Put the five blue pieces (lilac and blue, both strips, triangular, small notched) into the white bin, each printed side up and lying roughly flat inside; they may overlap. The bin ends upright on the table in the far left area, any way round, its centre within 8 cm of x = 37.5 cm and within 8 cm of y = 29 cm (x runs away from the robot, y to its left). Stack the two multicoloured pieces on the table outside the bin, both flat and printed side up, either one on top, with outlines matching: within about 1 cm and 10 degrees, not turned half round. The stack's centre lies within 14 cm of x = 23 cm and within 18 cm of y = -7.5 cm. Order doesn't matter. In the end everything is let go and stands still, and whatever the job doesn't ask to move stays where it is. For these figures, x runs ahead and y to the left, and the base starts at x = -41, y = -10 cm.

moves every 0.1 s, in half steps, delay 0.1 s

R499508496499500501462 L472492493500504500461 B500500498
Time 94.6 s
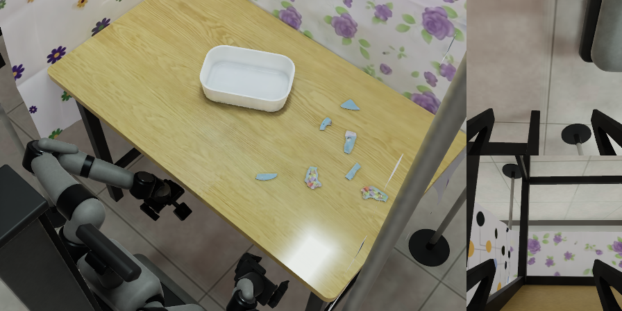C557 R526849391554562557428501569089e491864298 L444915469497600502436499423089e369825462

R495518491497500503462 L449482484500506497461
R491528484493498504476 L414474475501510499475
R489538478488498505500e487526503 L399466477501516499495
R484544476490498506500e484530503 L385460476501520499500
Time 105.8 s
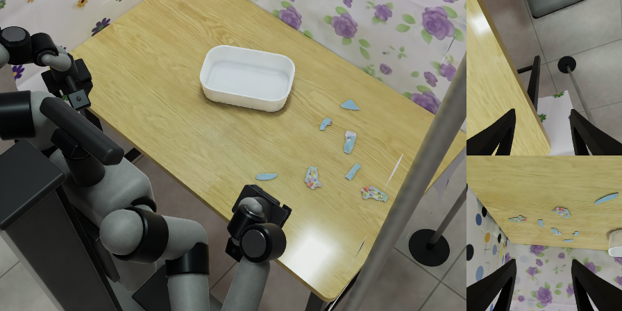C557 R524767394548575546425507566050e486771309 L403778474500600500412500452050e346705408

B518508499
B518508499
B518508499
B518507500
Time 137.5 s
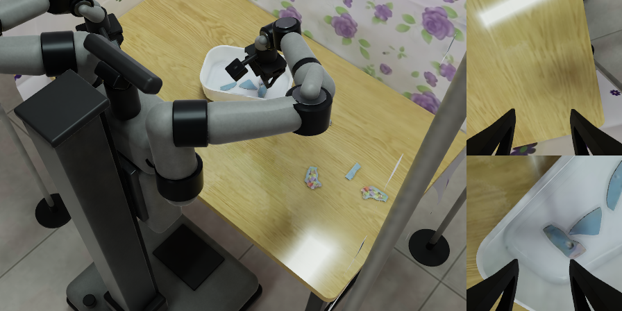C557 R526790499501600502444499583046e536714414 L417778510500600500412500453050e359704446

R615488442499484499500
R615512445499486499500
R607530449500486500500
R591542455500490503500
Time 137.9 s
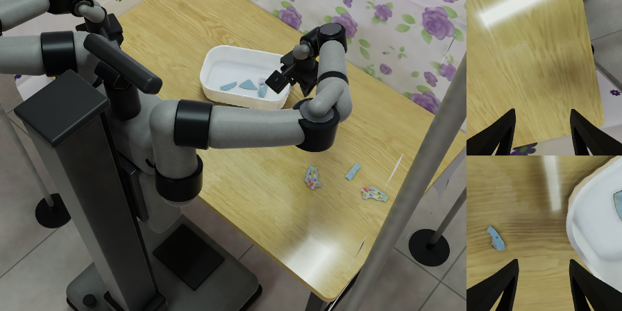C557 R546790489502600500434501576046e538716408 L417778510500600500412500453050e359704446

R578542459500494503500
R559530470
R546522477
R525510488
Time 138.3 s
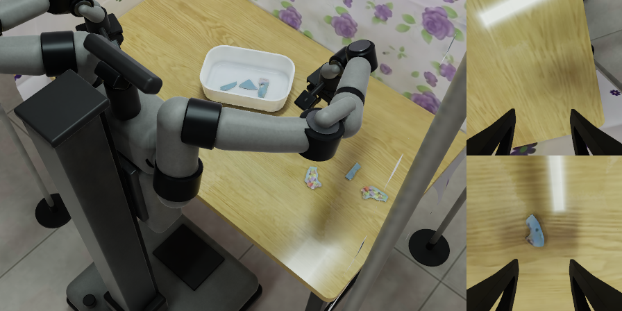C557 R561797482502600500431501573046e540721407 L417778510500600500412500453050e359704446

R507502496
R499496501
R500496503
R499496501
R497496503
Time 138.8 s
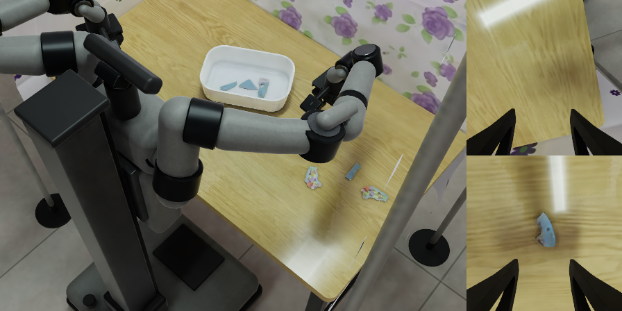C557 R563799481501600500432501573046e541723407 L417778510500600500412500453050e359704446

hold
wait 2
R500516500
R500534500
R497548497497502500500
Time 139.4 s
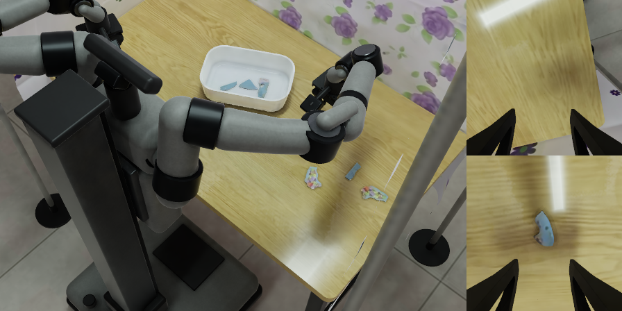C557 R564800481502600501431501573046e541724407 L417778510500600500412500453050e359704446

R494550500
R493538504
R493530504
R496516504
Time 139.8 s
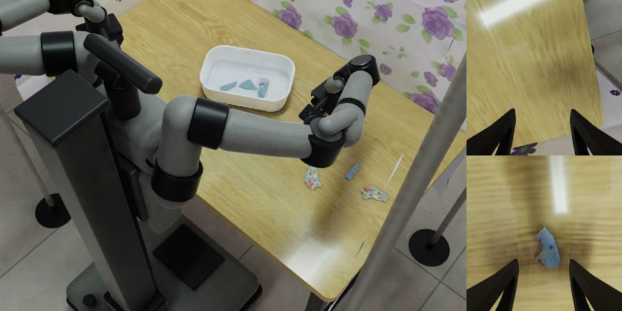C557 R564809480502600499432502574046e542728408 L417778510500600500412500453050e359704446

R497510506
R497508506
R497508506
R497506506500500500495
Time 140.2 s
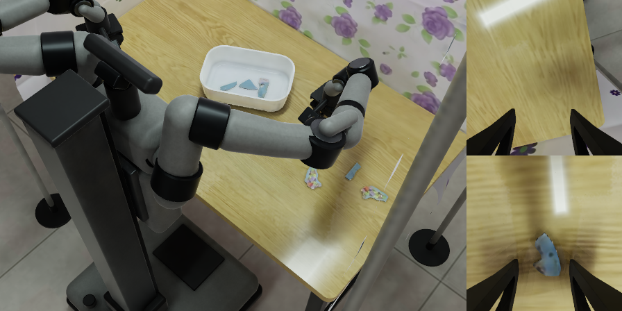C557 R564811480502600499432502573046e542729408 L417778510500600500412500453050e359704446

R498502504500500500495
R498500504500500500492
R500500503500500500492
R498500504500500500492
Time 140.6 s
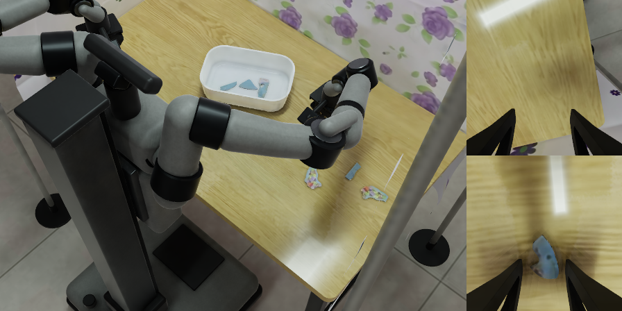C557 R563811480501600499432501573035e542730408 L417778510500600500412500453050e359704446

R500500503500500500492
R501500501500500500492
R503500500500502500492
R500500500500500500492
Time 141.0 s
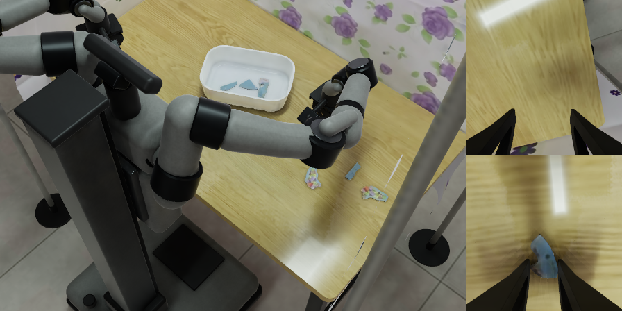C557 R563812481501600499432501573025e542730408 L417778510500600500412500453050e359704446

R500498500500500500492
R500500500500500500495
R500500500500500500506
R500498500
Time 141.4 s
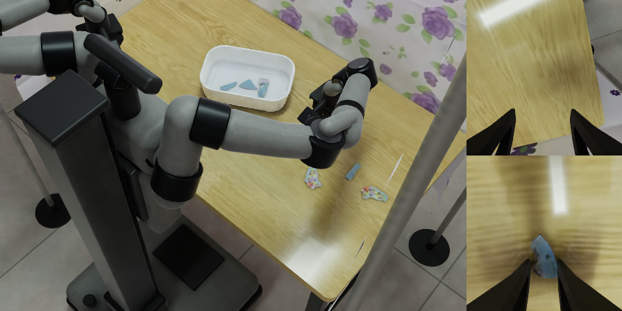C557 R563812481501600499432501573024e542730408 L417778510500600500412500453050e359704446

hold
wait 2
R493482504
R485464508
R469446517500502500500
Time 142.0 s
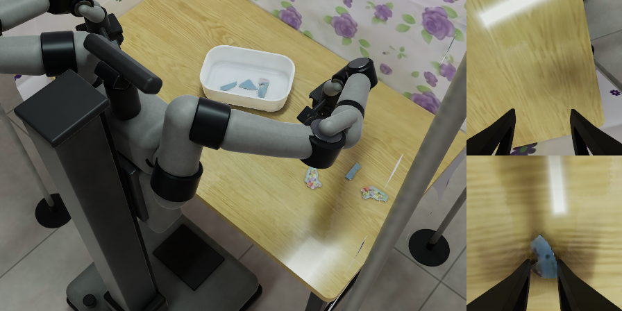C557 R561810482500600500432500574024e542728408 L417778510500600500412500453050e359704446

R458438525500506497500
R443432533499512499500
R433426536499516499500
R424426544499522496500
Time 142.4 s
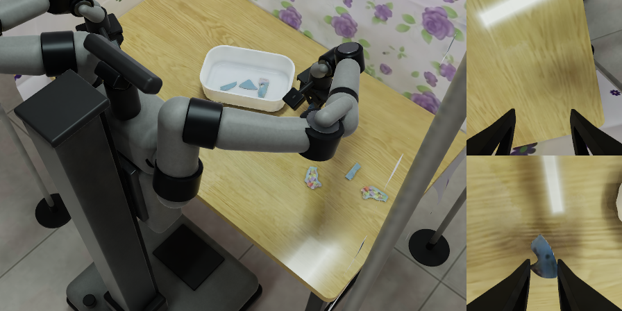C557 R552799487500600500438500579024e540722409 L417778510500600500412500453050e359704446

R411430548499524499500
R401460552497526500500
R398488555499528499500
R391518553497526500500
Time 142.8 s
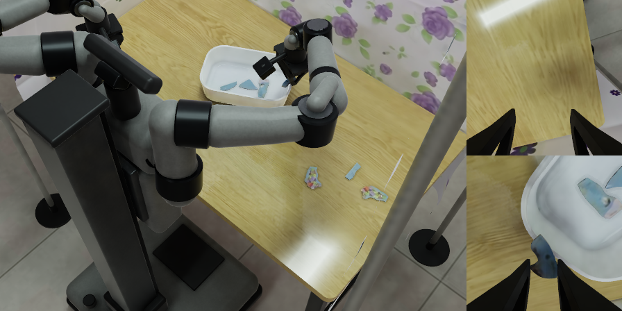C557 R536788499501600502456499590024e537715412 L417778510500600500412500453050e359704446

R390534551496526501500
R394540553497524500500
R391542553499522501500
R396542549500518503500
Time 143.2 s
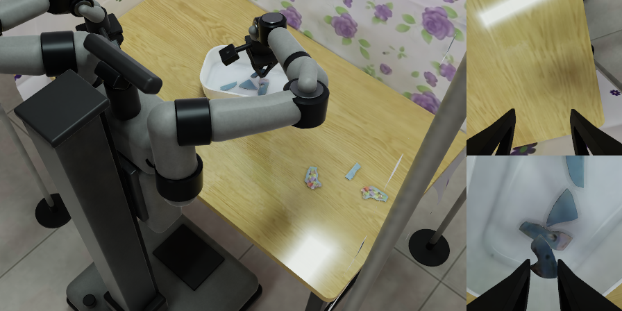C557 R514796512502600501478500597024e533718426 L417778511500600500412500453050e359704446

R403542542497514503500
R426540532497506503500
R445540526499502501500e482538546
R470540511
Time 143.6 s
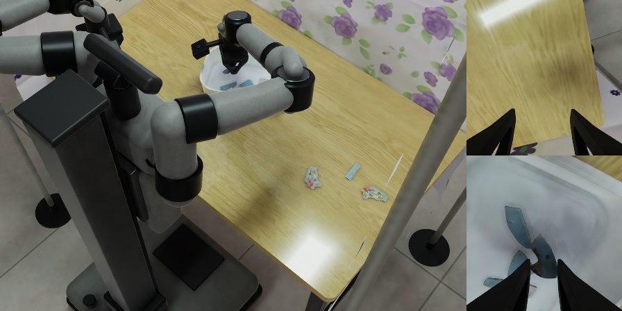C557 R498803520501600501483499599024e529724438 L417778511500600500412500453050e359704446

R486536502
R496520498497500500514
R501508499500500500514
R501502499500500500510
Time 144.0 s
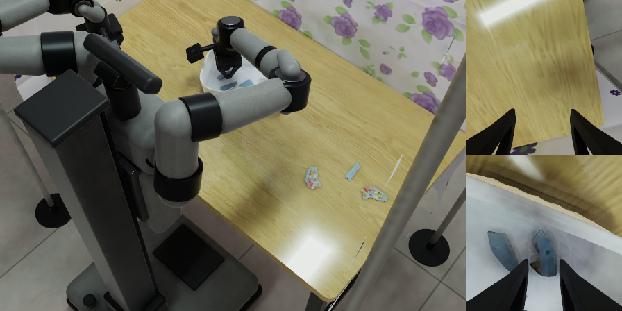C557 R496808521500600500484500599032e528727440 L417778511500600500412500453050e359704446

hold
R502500496
R502500496
R513476485
R525454474
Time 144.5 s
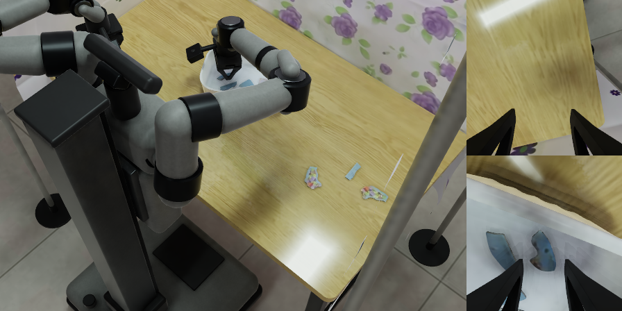C557 R496808521500600500484500599037e529727439 L417778511500600500412500453050e359704446

R555440450499496499500
R576438431499490499500
R595444414499482499500
R601444412500478500500
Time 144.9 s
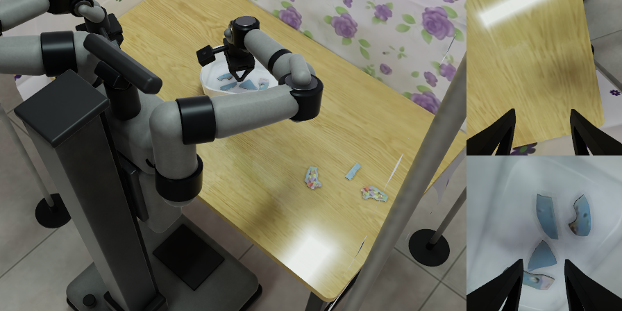C557 R508797508500600500474500597037e534718424 L417778511500600500412500453050e359704446

R601446409500474500500
R602448410500470497500
R602470407500466497500
R604486406500466497500
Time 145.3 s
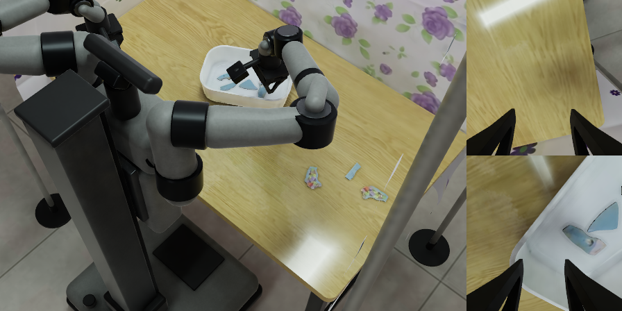C557 R527789489500600500451500587037e536713405 L417778510500600500412500453050e359704446

R607504406499468499500
R604514406500468500500
R598520409501470501500
R597520407500470500500
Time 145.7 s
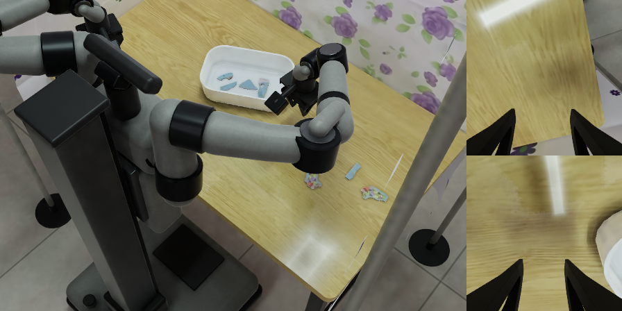C557 R545791473501600500433501574037e537713394 L417778510500600500412500453050e359704446

R598522406500474500500
R595522406500476500500
R587524411499484501500
R578526413497490503500
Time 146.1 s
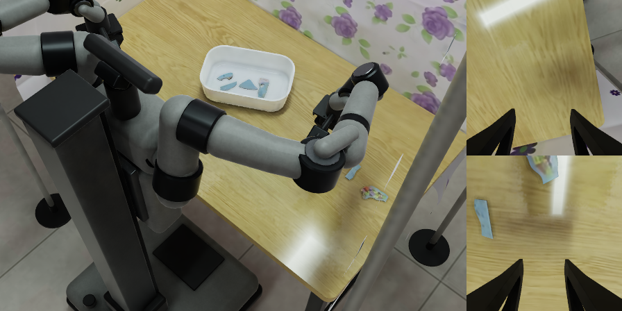C557 R564795455503600501419502559037e538717387 L417778510500600500412500453050e359704446

R559522431
R544518444
R514510474
R502502493
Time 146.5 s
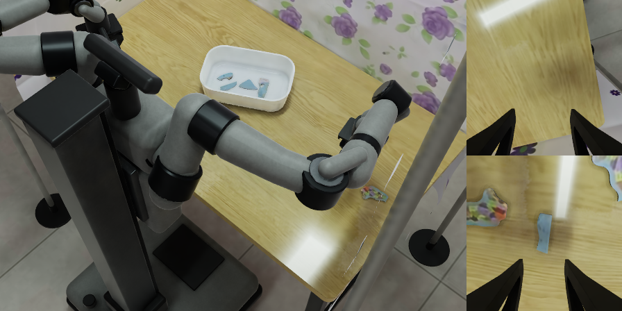C557 R577799442502600499418502557037e540723382 L417778510500600500412500453050e359704446

R496498501
R497496503
R497496503
R497494503
R497496500
R497496500
R497498500
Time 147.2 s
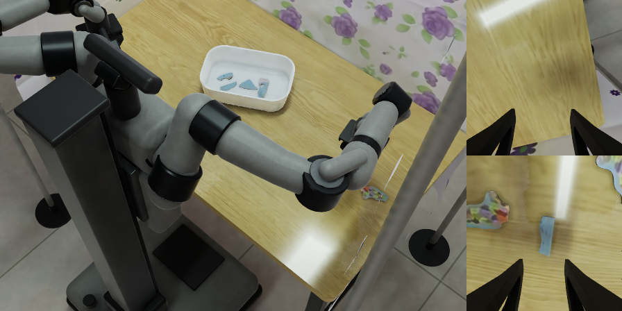C557 R576799442502600499418502556037e540724382 L417778510500600500412500453050e359704446

hold
hold
R500516500
R499534499
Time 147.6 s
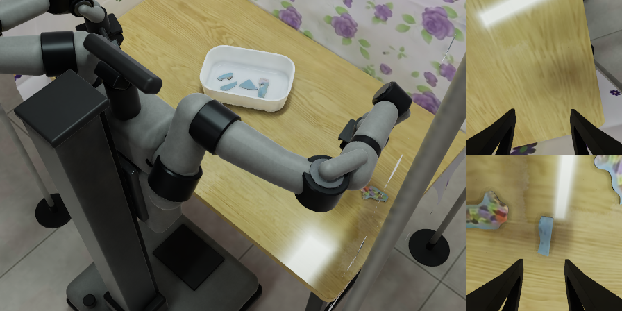C557 R576799442502600499417502556037e540725382 L417778510500600500412500453050e359704446

R496550498501500501500
R497550497
R501538499
R503526500
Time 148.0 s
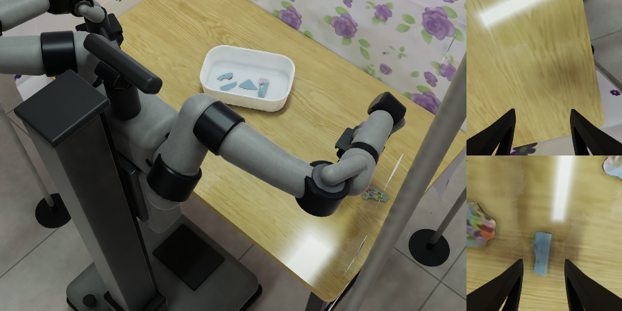C557 R575809441500600499417501556037e541728381 L417778510500600500412500453050e359704446

R504514504
R504510504e500492506
R503508506e498490507
R503508503
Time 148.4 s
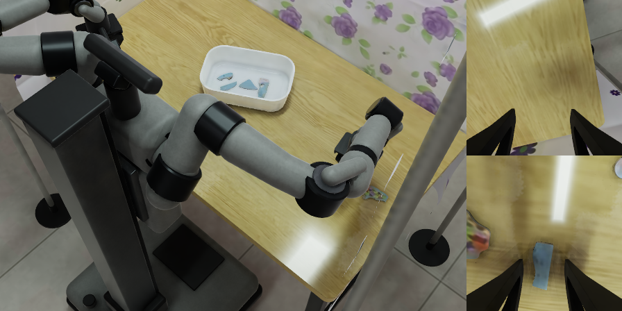C557 R575812441500600499417500556037e541729382 L417778510500600500412500453050e359704446

R507504505503500497495
R506502503501500499495
R503502500499500499492
R501502501500500500492
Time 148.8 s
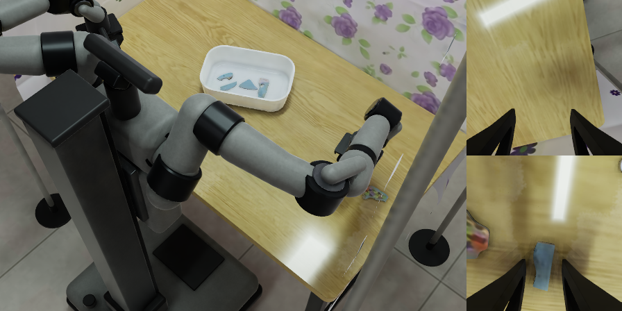C557 R576812442501600500417501556030e541728382 L417778510500600500412500453050e359704446

R501500501500500500492
R500502503500500500492
R500502503500500500492
R500502503500500500492
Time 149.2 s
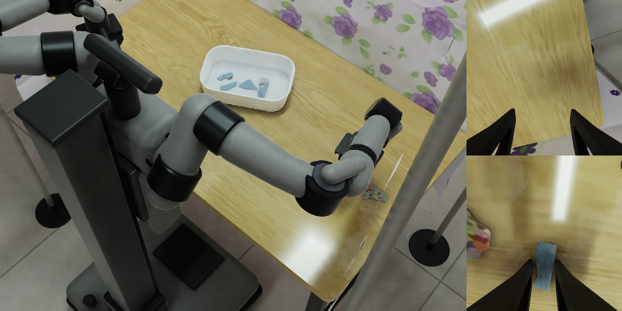C557 R576812441501600500417501556019e541728382 L417778510500600500412500453050e359704446

R498500504500500500493
R497500503500500500494
R497500503500500500495
R497500503500500500495
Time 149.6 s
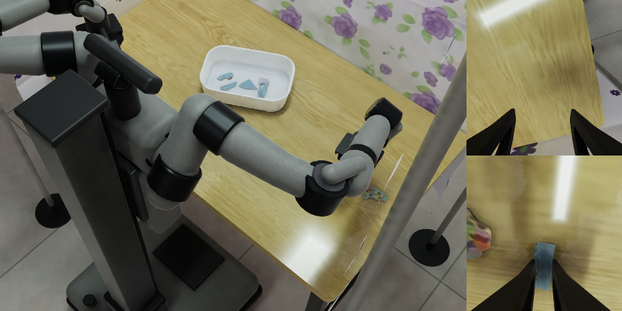C557 R576812441501600500418501557015e541728382 L417778510500600500412500453050e359704446

R499500501500500500506
hold
hold
hold
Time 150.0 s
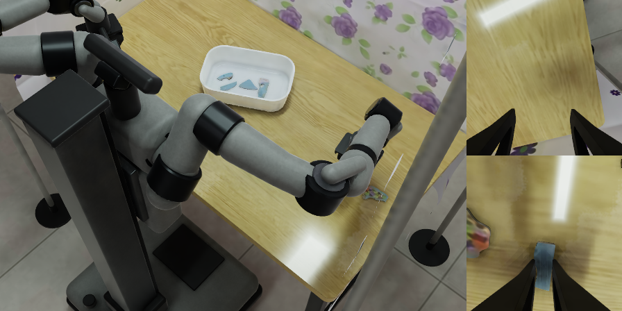C557 R576812442502600500417501556015e540728382 L417778510500600500412500453050e359704446

R490484509
R481468517
R463456534500506500500
R458448546502512496500 Le490518504
R444446567502526496500 Le487522504
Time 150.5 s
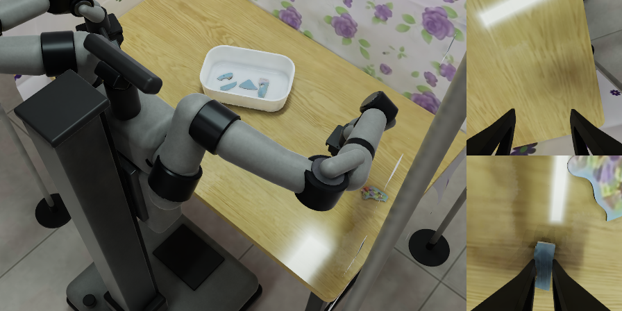C557 R566807448499600500420499560015e539723384 L418778510500600500412500453050e359705446

R436444575500536494500 L498496504
R428442581500544494500 L498498504
R427442580500548494500
R430450572499548496500
